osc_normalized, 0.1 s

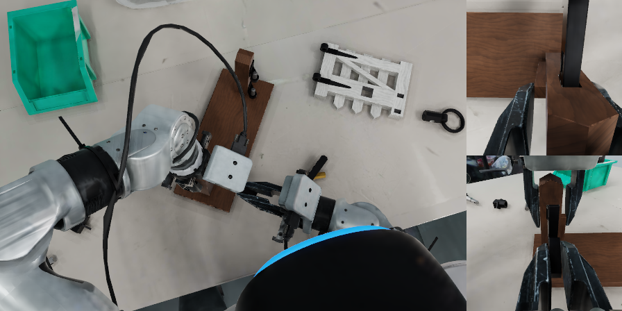R 197 -3 89, 59 79 -19, 80 -60 -1, 8. L 244 54 72, -10 -14 -99, -80 59 0, 32. Camera 91 48 675, 27 -8 -96, -30 -95 0

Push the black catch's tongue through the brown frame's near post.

[-0.004, 0.004, 0.002, 0.004, 0.004, 0.001, 1.00, 0.000, 0.000, 0.000, 0.000, 0.000, 0.000, 1.00]
